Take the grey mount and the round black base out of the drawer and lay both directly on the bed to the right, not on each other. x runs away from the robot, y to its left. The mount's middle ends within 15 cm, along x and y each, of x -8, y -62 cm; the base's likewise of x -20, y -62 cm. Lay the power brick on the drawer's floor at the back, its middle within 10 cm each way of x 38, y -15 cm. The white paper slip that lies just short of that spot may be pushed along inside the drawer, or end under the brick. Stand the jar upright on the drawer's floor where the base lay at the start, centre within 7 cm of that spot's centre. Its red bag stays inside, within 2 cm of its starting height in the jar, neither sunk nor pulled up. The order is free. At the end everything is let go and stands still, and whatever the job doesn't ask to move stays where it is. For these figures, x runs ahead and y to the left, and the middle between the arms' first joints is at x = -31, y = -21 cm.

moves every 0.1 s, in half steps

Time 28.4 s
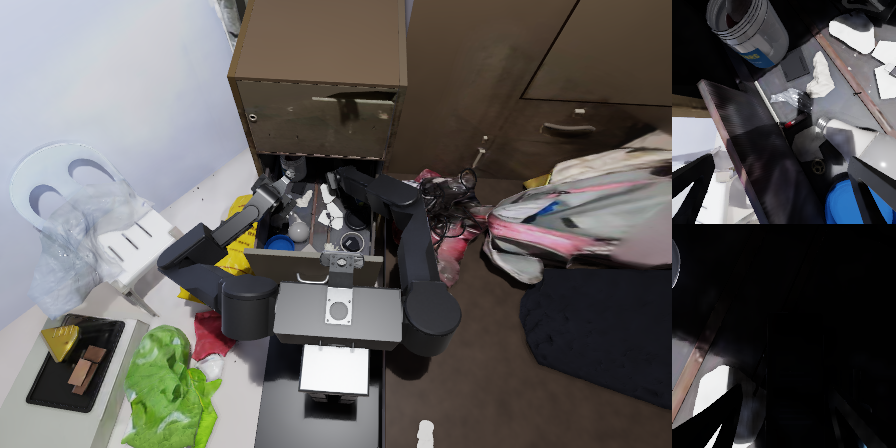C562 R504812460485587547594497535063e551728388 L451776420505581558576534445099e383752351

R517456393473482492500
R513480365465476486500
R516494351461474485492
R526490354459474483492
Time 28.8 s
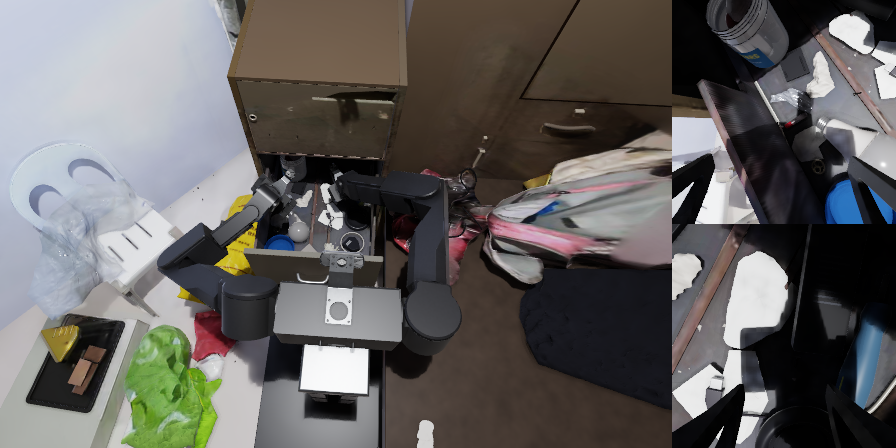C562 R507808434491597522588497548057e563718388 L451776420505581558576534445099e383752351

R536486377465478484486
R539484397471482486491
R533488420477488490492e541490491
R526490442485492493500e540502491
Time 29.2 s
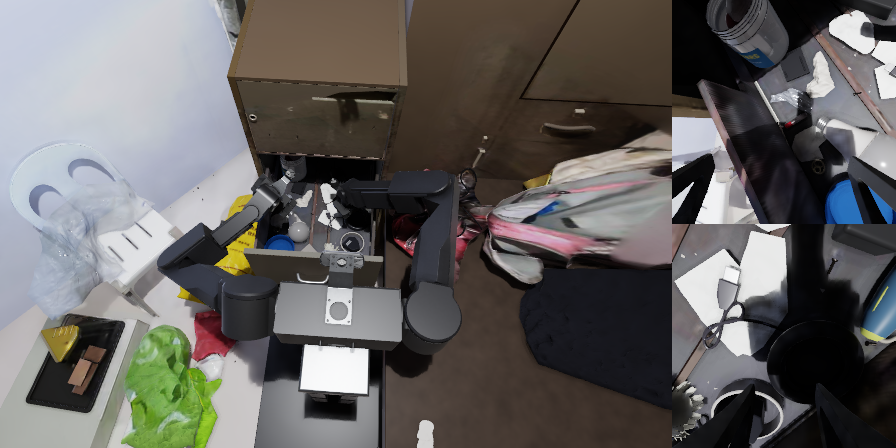C562 R513806417501600503581497559043e567712388 L451776420505581558576534445099e383752351

R512492469492498503500
R505500480494498504500
R503500490
R505500492
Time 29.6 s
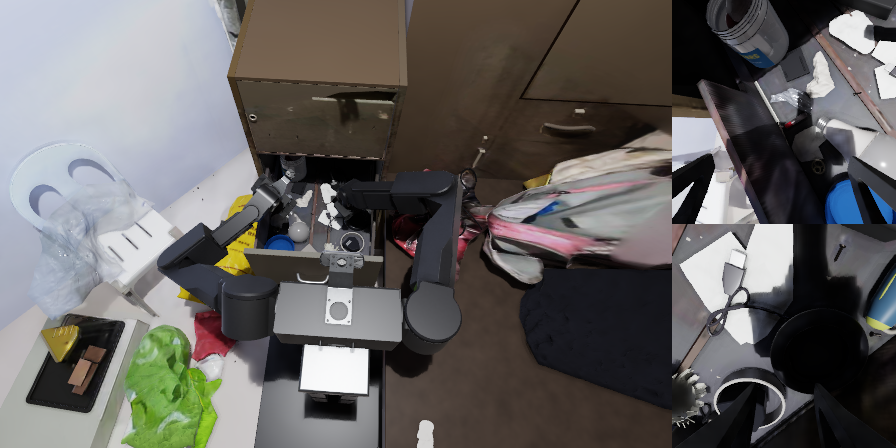C562 R513806415501600501580498560042e569712387 L451776420505581558576534445099e383752351

R505500492
R505500492
R506502494
R502500496
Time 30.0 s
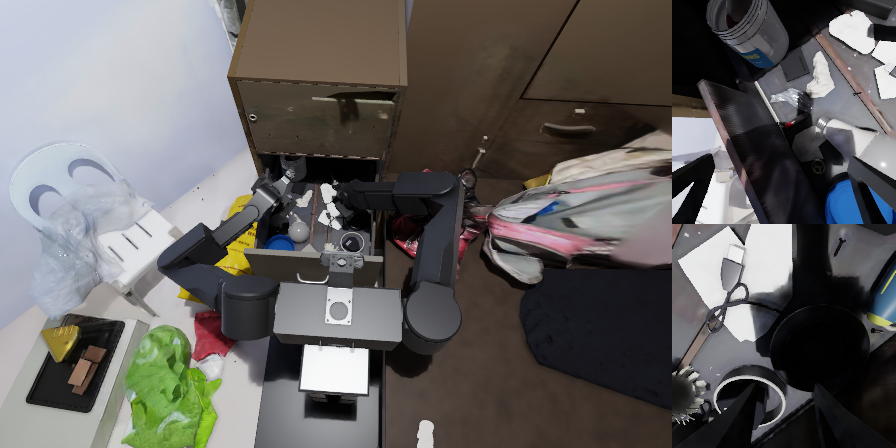C562 R514806414500600501581499559042e571713387 L451776420505581558576534445099e383752351

hold
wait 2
R500518496
R500540494
R501558492
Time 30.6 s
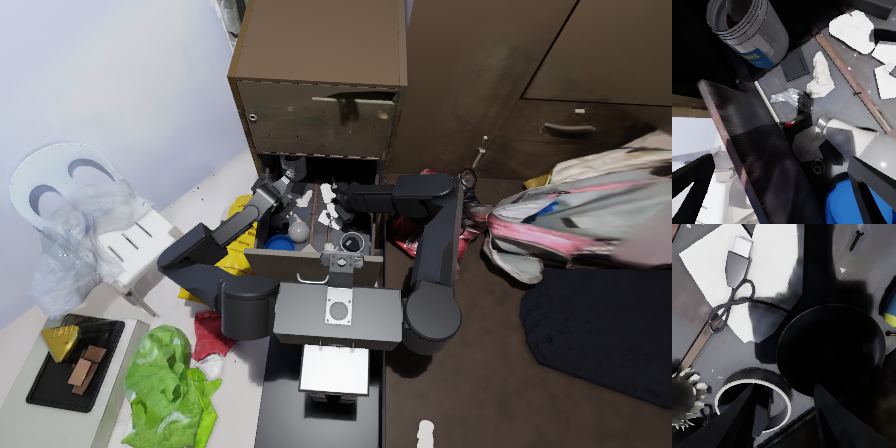C562 R513810412499600500580501560042e571716387 L451776420505581558576534445099e383752351

R502562498
R507556508e492552497
R501552508e490550497
R490530501498504500460
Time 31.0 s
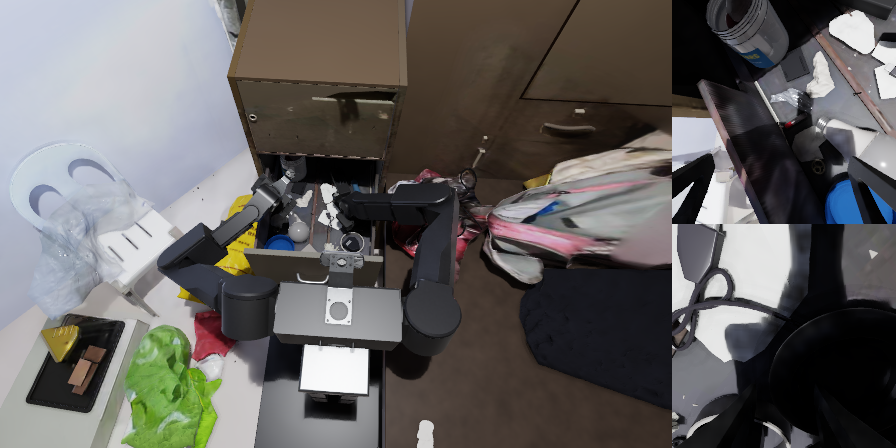C562 R515820411500600499580501560034e571725386 L451776420505581558576534445099e383752351

R493506509502502500460
R500500500500500500474
R500500500500500500479
R498500502500500500479
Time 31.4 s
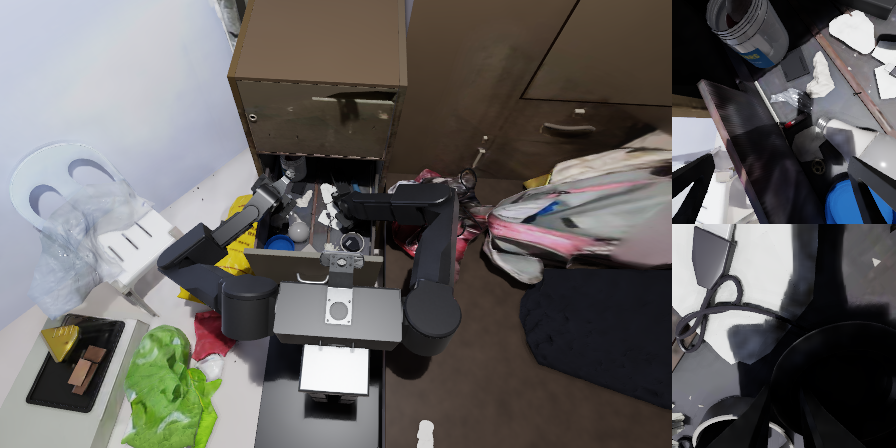C562 R514819411498600500580502561021e571724386 L451776420505581558576534445099e383752351

R500500504500500500479
R494476506502502498490
R490450507
R482428507502502496490
R479414519506502496490
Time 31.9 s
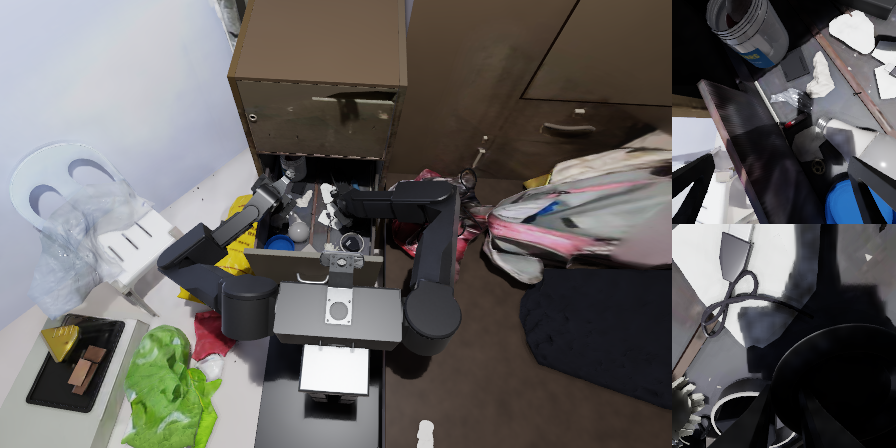C562 R513812410500600499581501559021e571721387 L451776420505581558576534445099e383752351

R483442519
R487472513
R488492501
R488494501
R486494501
R488494501
R488494501
R488494501
R488494501
R488494501
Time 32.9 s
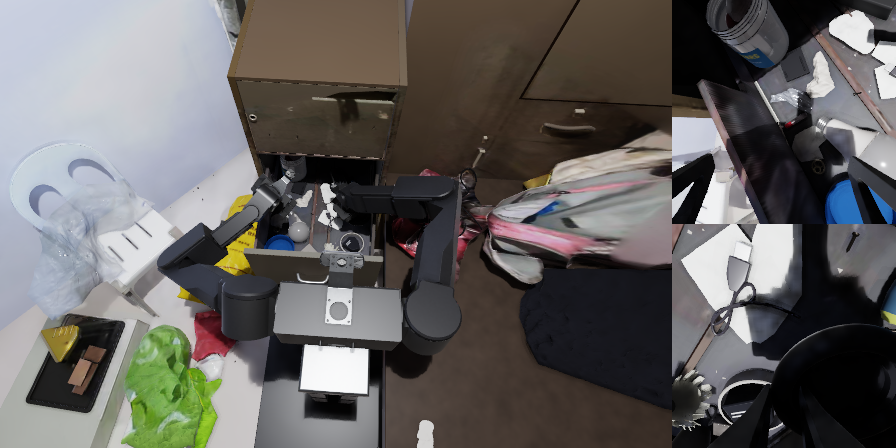C562 R512807412501600500581499558021e571717387 L451776420505581558576534445099e383752351

R488494501
R492494503
R496494504
R500496504
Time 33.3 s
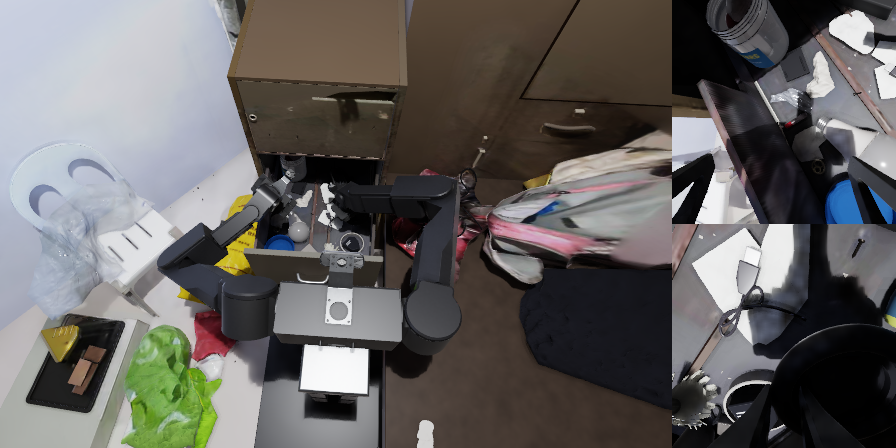C562 R511807412501600501581499559021e570716387 L451776420505581558576534445099e383752351

hold
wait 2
R498478496
R497456490
R491420481
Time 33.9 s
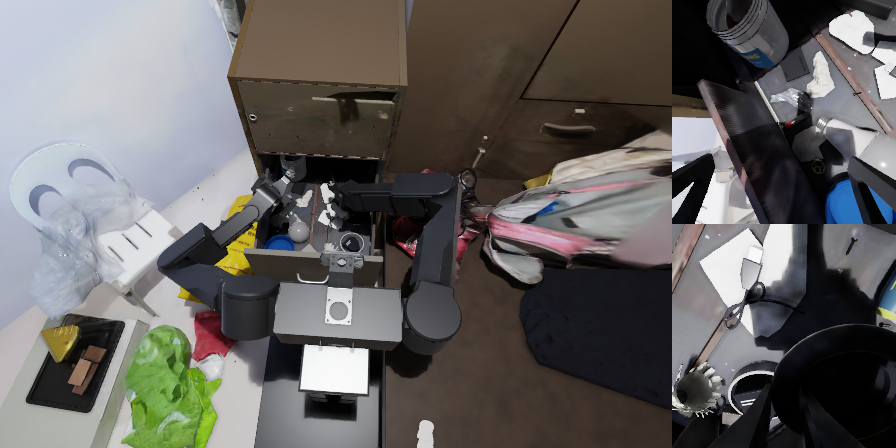C562 R511801411502600500581498558021e570712387 L451776420505581558576534445099e383752351

R490396473
R492374466
R502368466
R539390455
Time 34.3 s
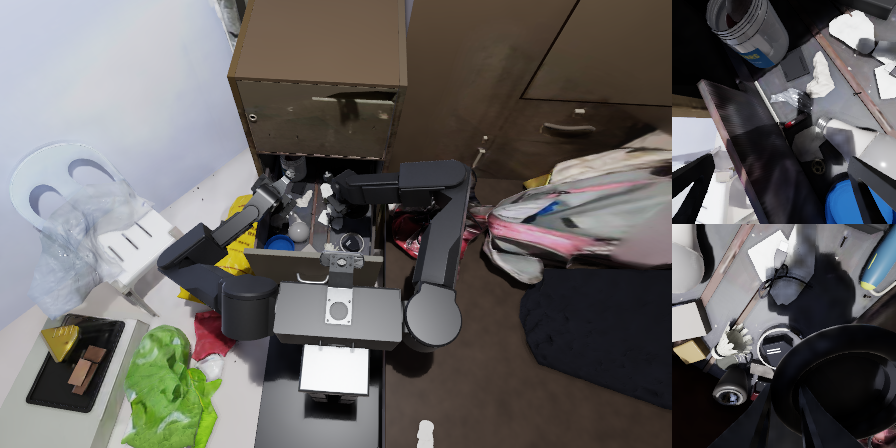C562 R509777404502600501581498559020e575697385 L451776420505581558576534445099e383752351

R570414445
R612460434
R626488437
R632504433
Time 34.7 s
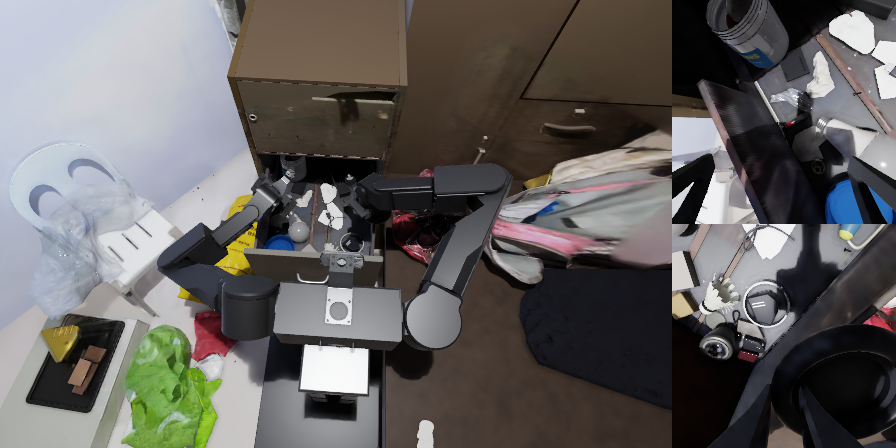C562 R528769393501600501581499559020e594690375 L451776420505581558576534445099e383752351

R634508433
R627512427
R623518421
R612532408
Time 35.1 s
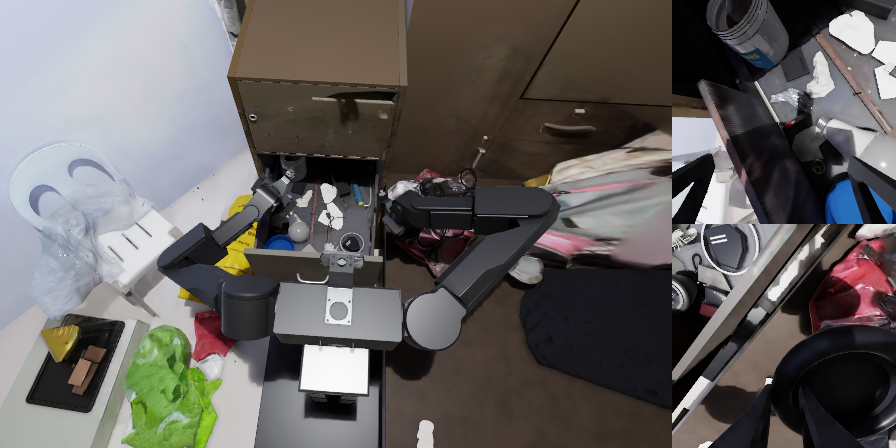C562 R552772380501600502581498559020e616690357 L451776420505581558576534445099e383752351

R604538401
R595548391
R589552390e587558368
R585554388494502502490e580564352
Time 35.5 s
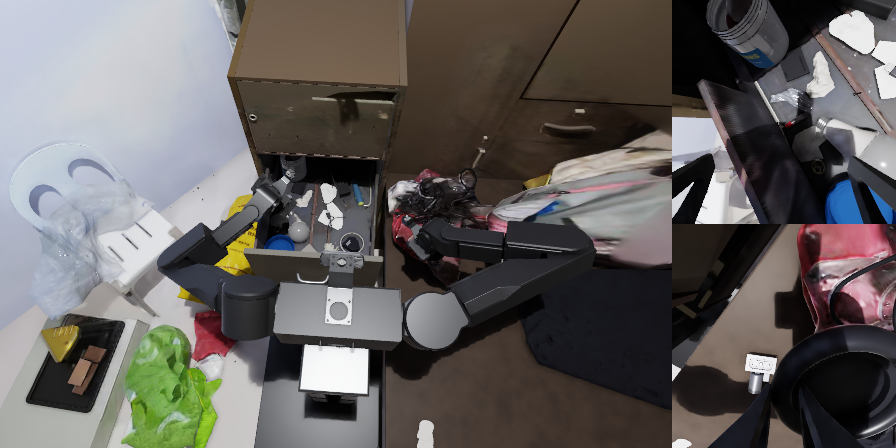C562 R571780363502600504579496561020e632696334 L451776420505581558576534445099e383752351

R580560378490506505490
R584556386494506500490
R580560382492506503490
R584560382492510503490
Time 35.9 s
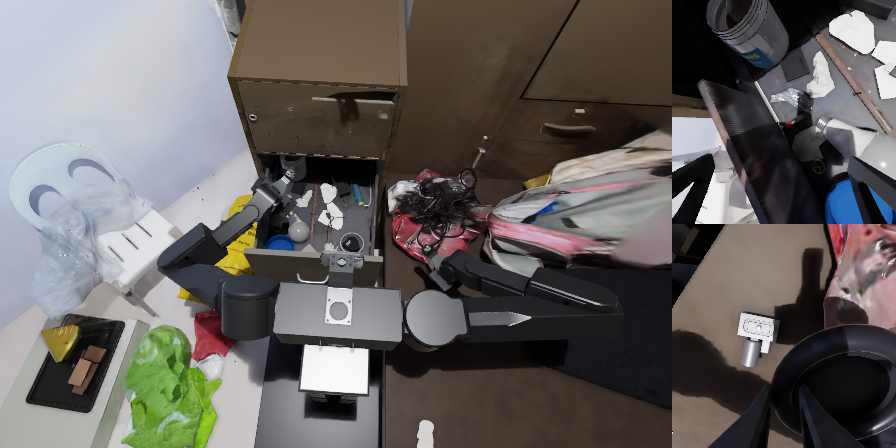C562 R585789343499600503577498563020e641702304 L451776420505581558576534445099e383752351

R590560386492512499490
R597568391494512496490
R595572391494512496490e485462423
R584594404490512497490e499468508
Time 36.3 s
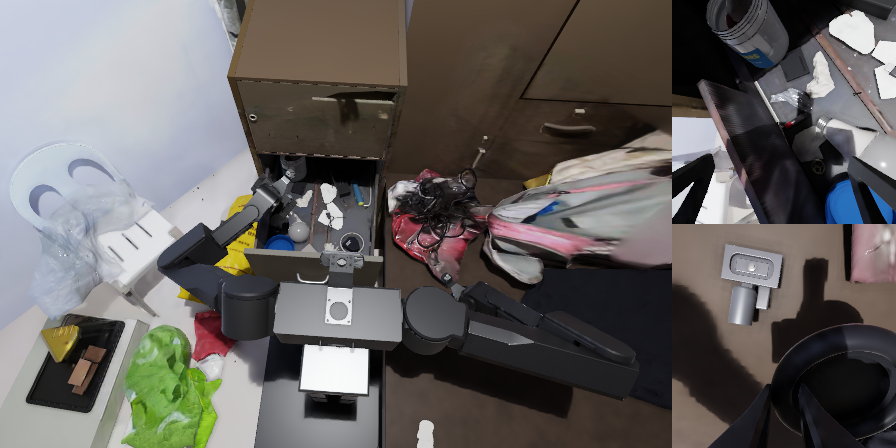C562 R599802324497600504580500560020e640702282 L451776420505581558576534445099e383752351

R575610421489504493490
R551608456491502493490
R526602466490500495490
R512578471490498499490
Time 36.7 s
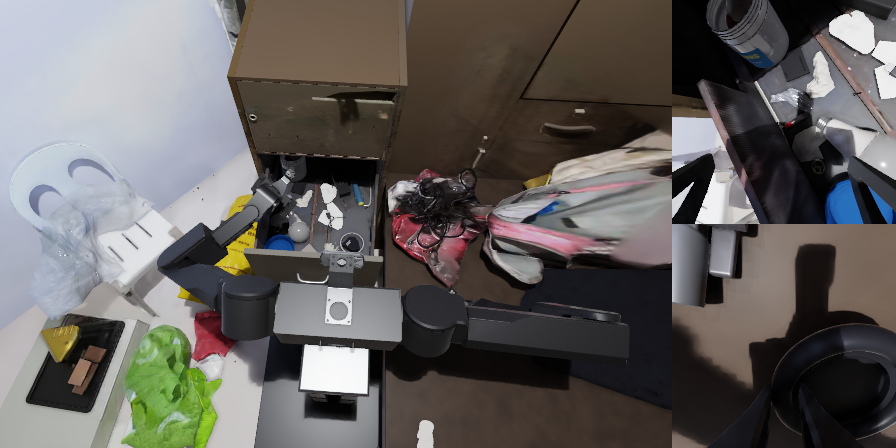C562 R605821320498600503581499559020e642706298 L451776420505581558576534445099e383752351

R512556471492498499490
R517528479496502494524
R514514475492500495524
R507506483494500498520
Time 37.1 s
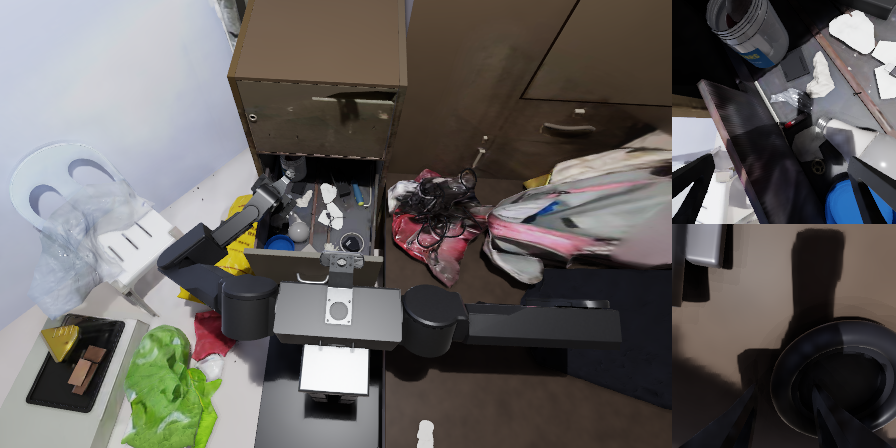C562 R606826319500600502581499559041e642710305 L451776420505581558576534445099e383752351

R507506483
R509506485
R509506485
R509506485
R509486485
R509466485
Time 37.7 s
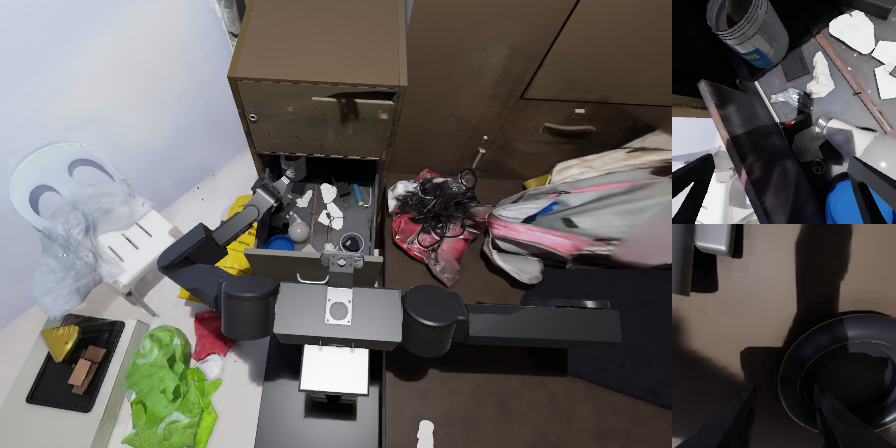C562 R606825317500600498580501560043e641709303 L451776420505581558576534445099e383752351

R510432495
R504408506506504500500
R499418510510504501500e489434429
R497436510508502501500e487446459
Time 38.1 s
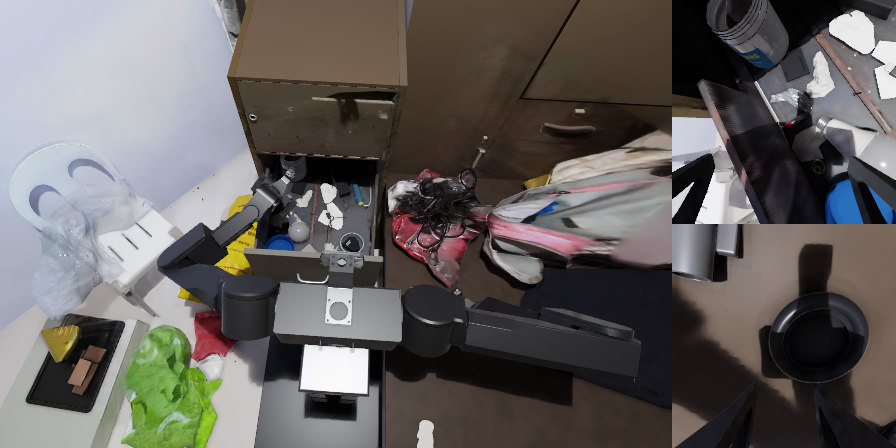C562 R609812318501600501581498559043e640699289 L451776420505581558576534445099e383752351

R493468488
R500482496
R506490496
R504492496
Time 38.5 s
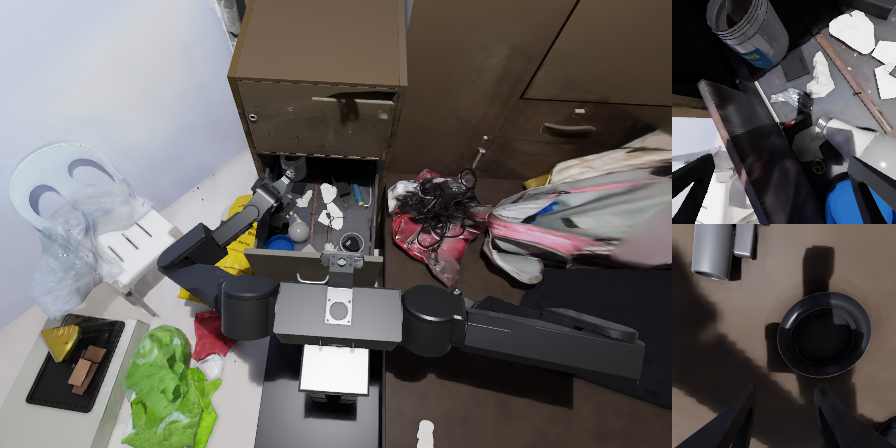C562 R607809317500600500580500560043e640697287 L451776420505581558576534445099e383752351

R504494498
R500494498
R502494498
R502496498
R502496496
R502496496
R502496496
R502496496
R502496496
R502496496
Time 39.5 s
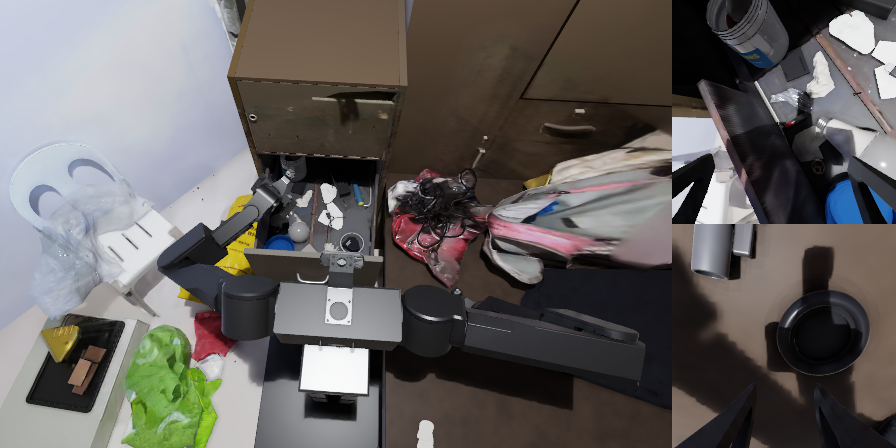C562 R607808317500600500580500559043e640696287 L451776420505581558576534445099e383752351

R502496498
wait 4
L502500502e500500502
L512502503500502496500e502498504
L524506504501506490500e503496508
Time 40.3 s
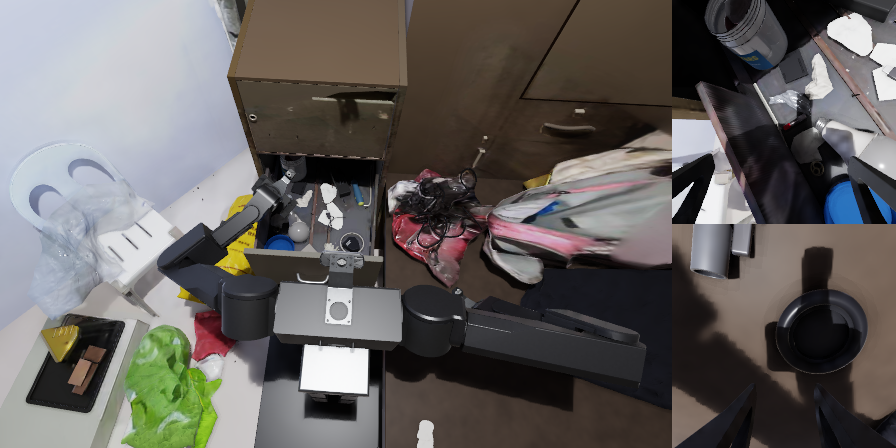C562 R608808317500600501581500559043e640696286 L452776420508581558576533444099e383752351

L537508508501508486500e507494514
L543508513501508484500e509492521
L553506518501508480500e514490527
L565510518500508476500e518490531
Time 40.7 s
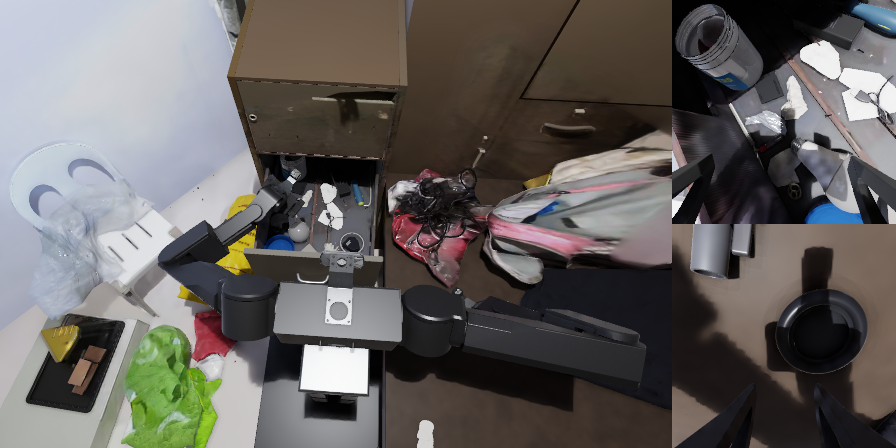C562 R608808317500600501581500559043e640696286 L460778422521579558577523440099e384751353

L571510519502508472500e520490535
L571512517500508472500e520488535
L567512519500504474500e523486537
L566510524502502472500e525484540
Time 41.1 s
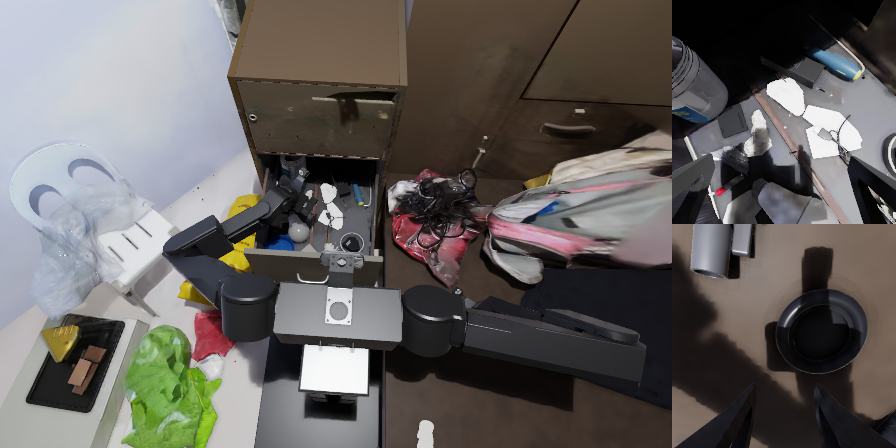C562 R608808317500600501581500559043e640696286 L474781425540572557578506438099e387749359

L564512524502500472500e527482540
L550514529502494476500e527478540
L544516529504492478500e529476542
L536516532505490480500e529476540
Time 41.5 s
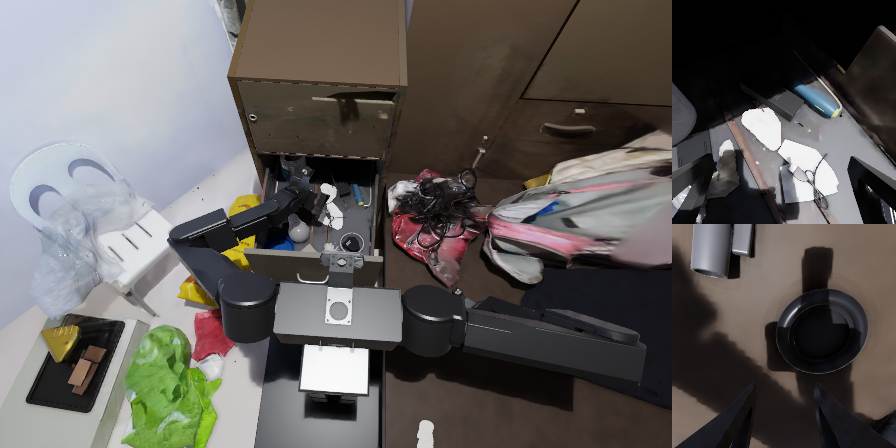C562 R608808317500600500581500559043e640696286 L485784430553558561580488441099e392744367

L524520534505486484500e529474540
L515518539509482487500e531472540
L505518538509482491500e531470538
L495518538510482493500e528470534
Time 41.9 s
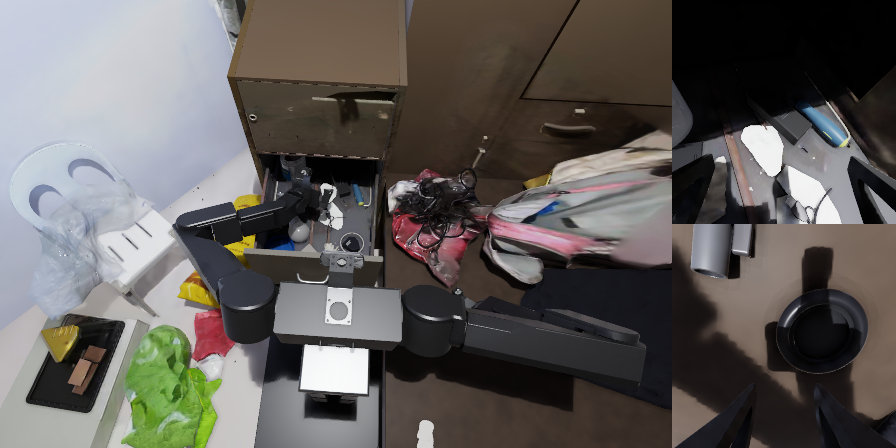C562 R608808317500600500581500559043e640696286 L487788437550548572586481453099e397739373

L483518541512480497500e528470532
L475514542516478501500e530470532
L473510538516480505500e530470530
L468508536517482507500e528470528
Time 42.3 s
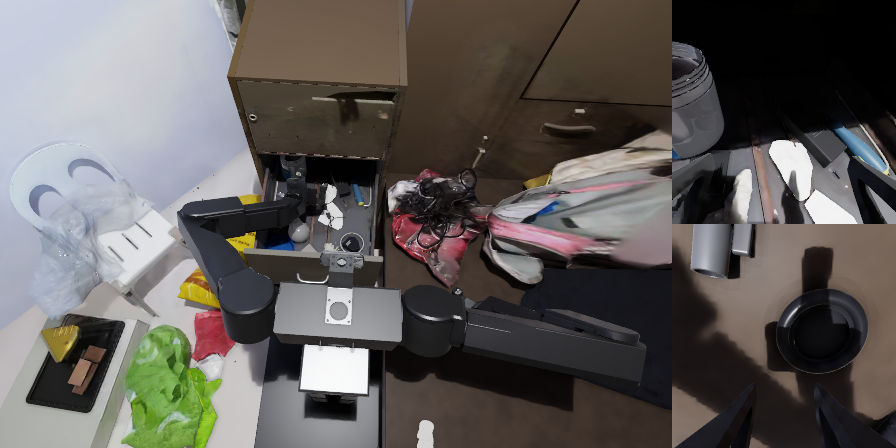C562 R608808317500600500581500559043e640696286 L480791444537540584593485466099e402734379

L464502535517482507500e526472524
L462500533517482511500e524474522
L466494528517486511500e523474520
L474492524515488509500e521476519
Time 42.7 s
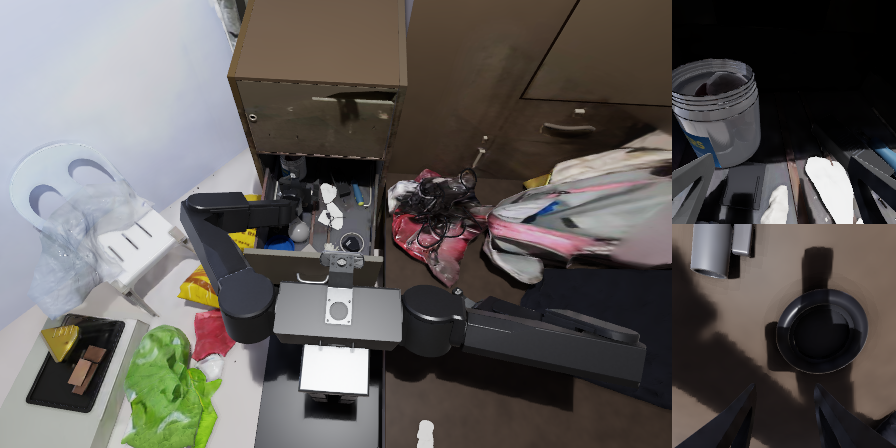C562 R608808317500600500581500559043e640696286 L471792449523531592597493478099e406730382

L473488522513490509500e517478515
L481488519511494507500e515482513
L487488515509494507500e513486509
L495490512506496506500e511490507
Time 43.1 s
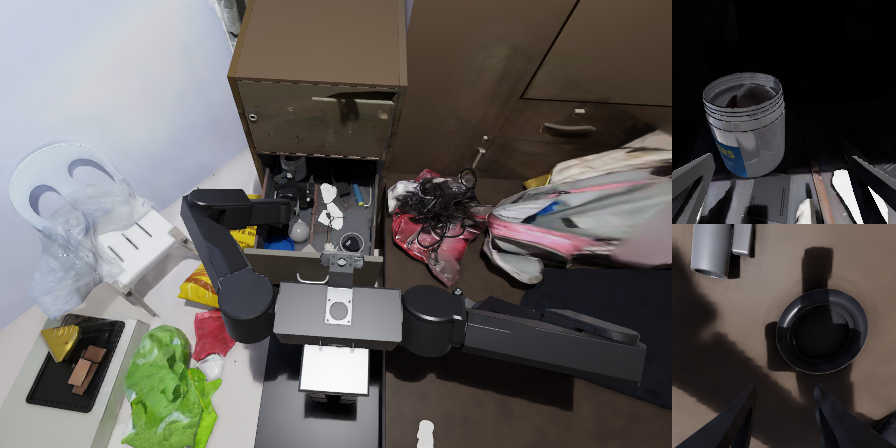C562 R608808317500600500581500559043e640696286 L466791451516527595599499483099e407727384

L507494508e508494505
L506494506
L506492506
L506492506
L506492506
L506492506
L506492506
L506492506
L506492506
L504492506
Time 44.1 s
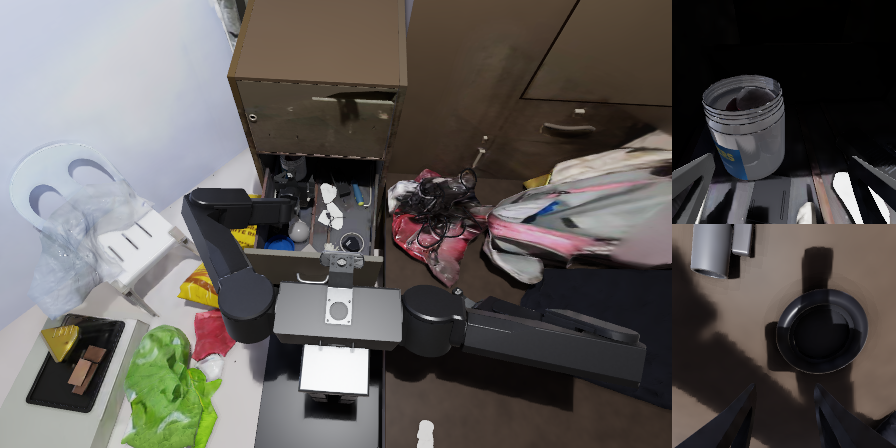C562 R608808317500600500581500559043e640696286 L466791452516526595599500483099e408727384

L502496504
hold
hold
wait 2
L497502514502490500500
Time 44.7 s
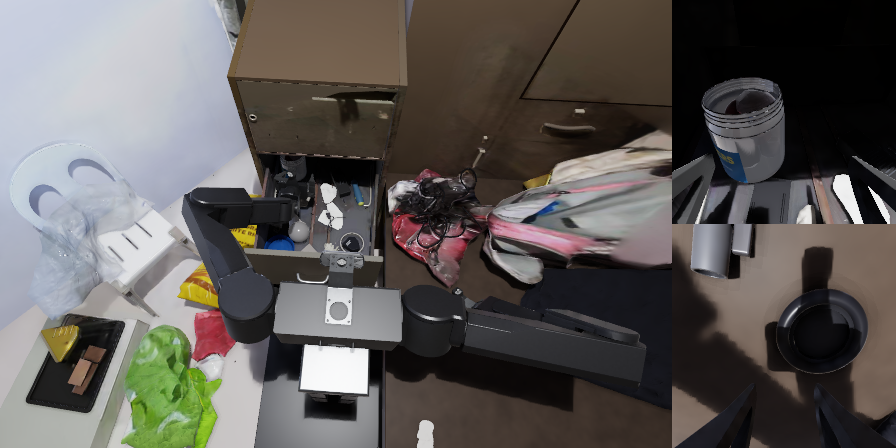C562 R608808317500600500581500559043e640696286 L466790453515526596599500485099e410727385

L490504531504478500500
L488510555506462498500
L481524567504448498500
L473530578504458498500
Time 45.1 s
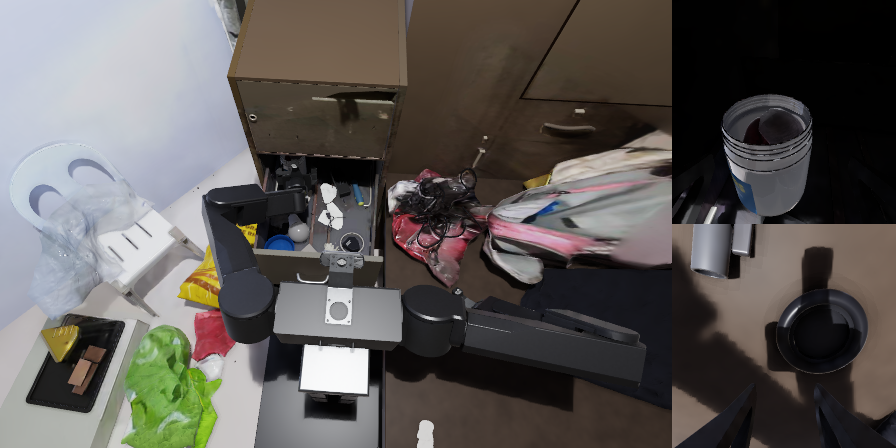C562 R608808317500600500581500559043e640696286 L463790463492522597600501509099e418732387

L464520587504472498500e555542508
L447512578502480502500e532524504
L450522558498486500500
L478520526
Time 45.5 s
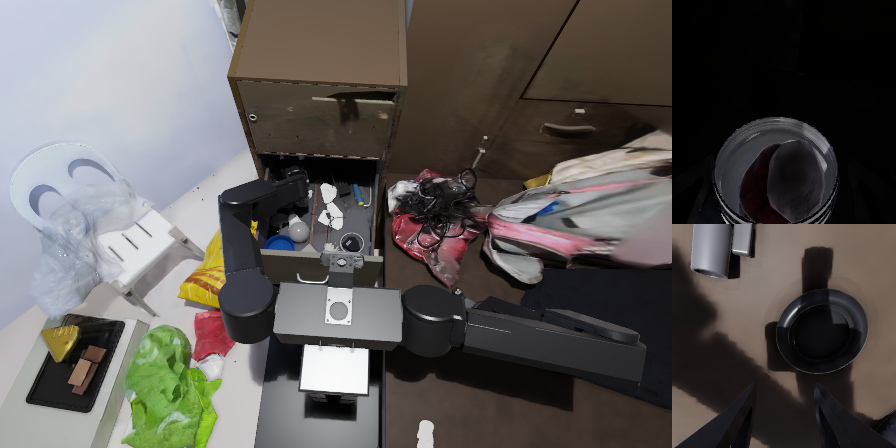C562 R608808317500600500581500559043e640696286 L457791479479520596598498522099e427736390

L494512504
L500508496
L502510496
L502510496
L502510496
L502510496
L500510496
L500510496
L500510496
L500510494
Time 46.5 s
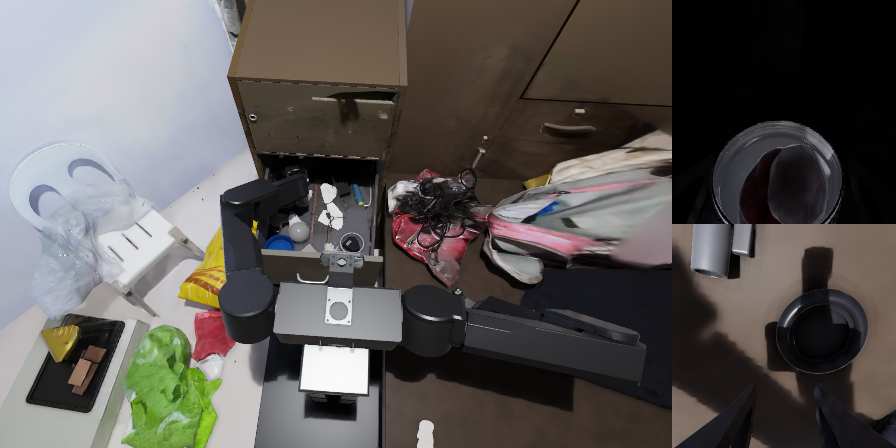C562 R608808317500600500581500559043e640696286 L457791480479520596598499522099e428736390

L500510494
L500508496
L502506496
L500506496
L500506496
L500506496
L500506496
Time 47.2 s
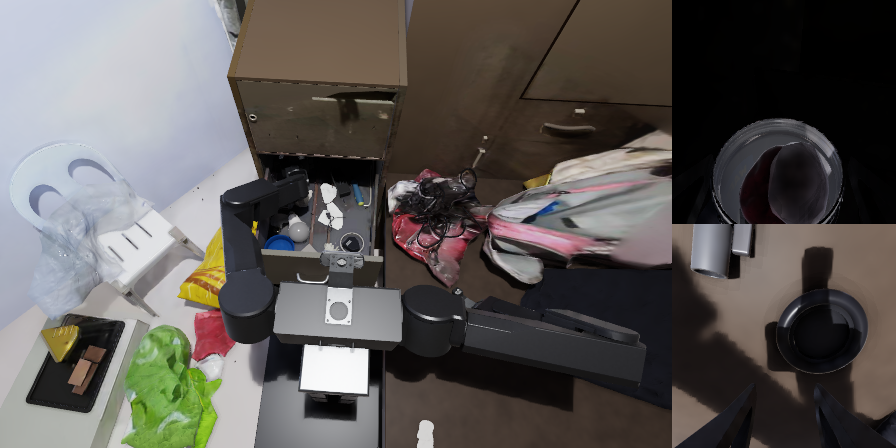C562 R608808317500600500581500559043e640696286 L457792480479520596598499522099e428736390

L500506496
L498504498
hold
hold
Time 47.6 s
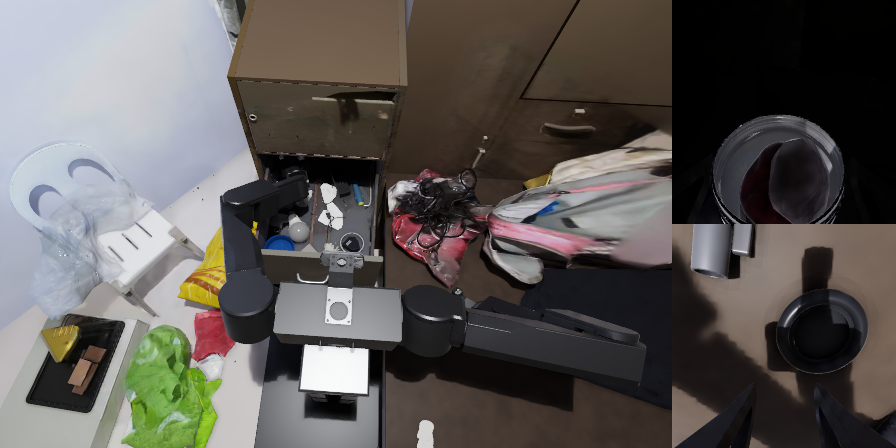C562 R608808317500600500581500559043e640696286 L457792479479520596598499522099e428737390

hold
L497498508
L495498514
L495498512500498502494
L501494508500500502494
